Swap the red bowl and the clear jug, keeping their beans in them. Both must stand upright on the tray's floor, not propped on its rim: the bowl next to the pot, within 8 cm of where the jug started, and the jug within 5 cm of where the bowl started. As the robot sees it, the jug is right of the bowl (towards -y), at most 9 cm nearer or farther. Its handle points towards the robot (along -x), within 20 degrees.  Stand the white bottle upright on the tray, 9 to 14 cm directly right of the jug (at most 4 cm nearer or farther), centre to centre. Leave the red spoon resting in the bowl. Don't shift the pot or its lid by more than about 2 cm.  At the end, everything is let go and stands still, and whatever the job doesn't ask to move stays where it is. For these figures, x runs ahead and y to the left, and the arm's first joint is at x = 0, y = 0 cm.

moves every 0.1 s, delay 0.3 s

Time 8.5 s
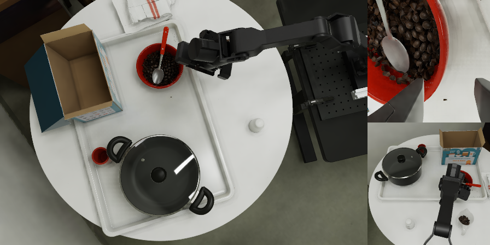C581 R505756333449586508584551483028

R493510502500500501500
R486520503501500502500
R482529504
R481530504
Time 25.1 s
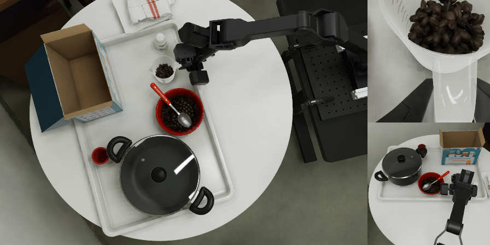C581 R496766337443581487478500598026

R535467505500500500518
R542465505500500500525
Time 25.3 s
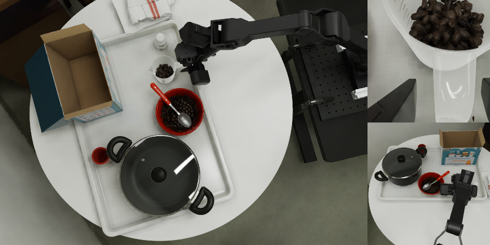C581 R498764338443581487478500598040

R545465504500500500515
R539473503500499499520
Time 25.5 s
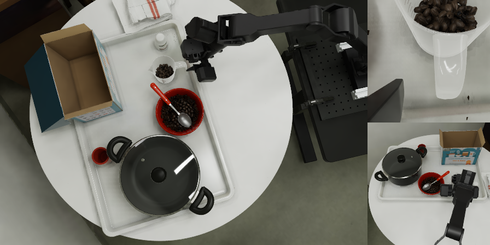C581 R504758339443581487478500598056

R531479503500500499510
R516488502499500500509
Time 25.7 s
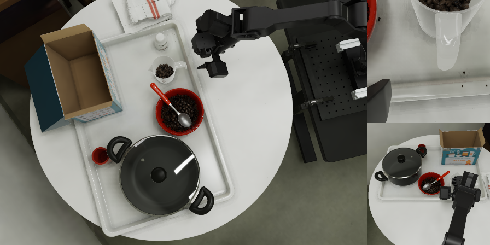C581 R512750339443581487478500598071

R505496500
hold
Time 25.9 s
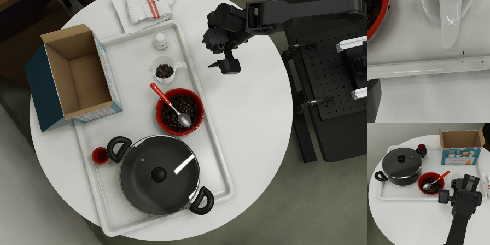C581 R519745340443581487478500598080

hold
hold
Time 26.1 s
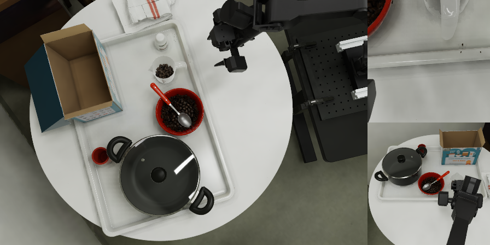C581 R522743340443581487478500598083

hold
hold
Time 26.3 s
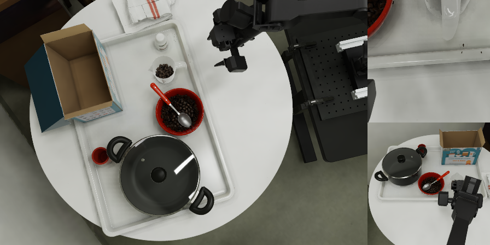C581 R522743340443581487478500597083

hold
hold
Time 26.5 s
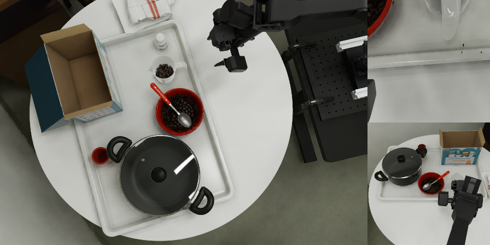C581 R522743340443581487478500598083

hold
hold
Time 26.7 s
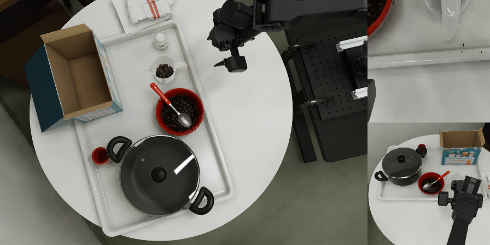C581 R522743340443581487478501598083

hold
hold
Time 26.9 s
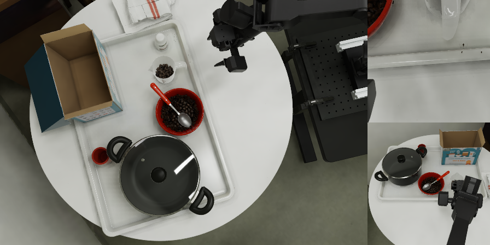C581 R522743340443581487478501598083

hold
hold
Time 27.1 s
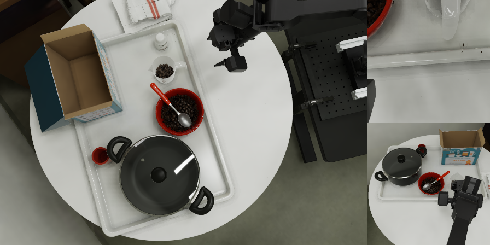C581 R522743340443581487478501598083

done
